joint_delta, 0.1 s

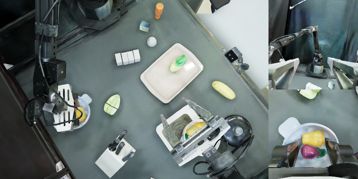R joints -47 21 13 9 49 66, 290 -143 25, 1 16 -99, 45 88 15, 57. L joints 8 -5 56 3 -66 -11, 49 38 270, 7 -97 25, -99 -3 15, 60. Camera 161 26 758, -12 -17 -98, -82 57 0

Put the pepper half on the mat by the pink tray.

R501479501498514504459
